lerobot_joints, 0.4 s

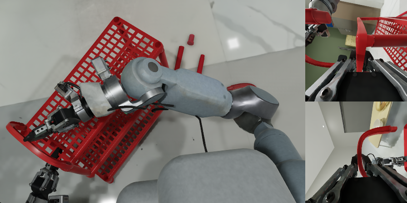R joints -17 88 -29 105 155 -30 42, 216 347 632, -37 92 -11, 4 -10 -99, 15. L joints 140 -68 -66 -114 67 -45 -48, 204 328 449, 89 -46 4, -5 -17 -98, 18. Camera 69 80 1432, 25 -3 -97, -11 -99 0
{"right_j1.pos": -16.8, "right_j2.pos": 87.7, "right_j3.pos": -28.6, "right_j4.pos": 104.5, "right_j5.pos": 155.0, "right_j6.pos": -30.2, "right_j7.pos": 41.9, "right_grip.pos": 14, "left_j1.pos": 140.5, "left_j2.pos": -68.0, "left_j3.pos": -65.6, "left_j4.pos": -114.0, "left_j5.pos": 67.0, "left_j6.pos": -45.4, "left_j7.pos": -47.6, "left_grip.pos": 18}

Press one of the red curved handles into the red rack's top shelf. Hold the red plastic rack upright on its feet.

{"right_j1.pos": -15.4, "right_j2.pos": 91.0, "right_j3.pos": -36.7, "right_j4.pos": 95.1, "right_j5.pos": 154.5, "right_j6.pos": -30.4, "right_j7.pos": 33.6, "right_grip.pos": 0, "left_j1.pos": 142.5, "left_j2.pos": -63.3, "left_j3.pos": -63.0, "left_j4.pos": -109.0, "left_j5.pos": 71.6, "left_j6.pos": -42.2, "left_j7.pos": -57.5, "left_grip.pos": 0}
